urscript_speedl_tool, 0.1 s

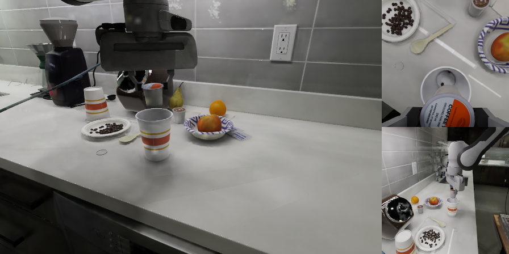R -87 111 483, 0 100 0, 98 0 18, 48. Camera 296, 0 41 91, 100 0 0

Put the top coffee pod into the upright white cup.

speedl(in_tool([0.009, -0.005, 0.086, 0.00, 0.00, 0.00]), a=5)
rq_move(105)
